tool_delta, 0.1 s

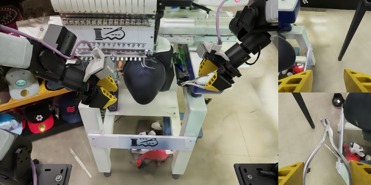R 199 428 465, -65 75 -9, -10 4 99, 55. L -74 411 391, 83 55 3, 5 -1 -100, 39. Camera 510, 0 72 69, 100 0 0

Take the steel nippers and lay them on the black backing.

R562478534493501502459 L500500500500500500501
